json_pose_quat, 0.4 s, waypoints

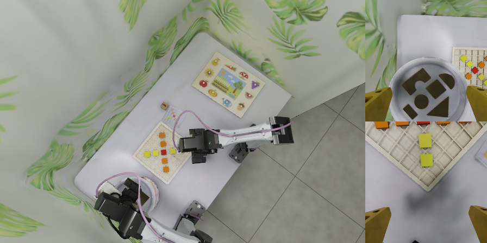R 185 -53 117, 17 14 -98, 69 -72 2, 94. L 286 279 294, 43 3 -90, 6 -100 0, 94. Camera 155 66 1352, 11 -14 -98, -78 -62 0
{"right": {"position": [0.185, -0.053, 0.117], "rotation": [0.031, -0.922, -0.370, -0.106], "gripper": 0.094}, "left": {"position": [0.286, 0.279, 0.294], "rotation": [0.008, -0.974, -0.031, -0.222], "gripper": 0.094}}

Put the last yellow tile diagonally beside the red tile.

{"right": {"position": [0.178, -0.057, 0.118], "rotation": [0.039, -0.922, -0.374, -0.097]}, "left": {"position": [0.286, 0.279, 0.293]}}
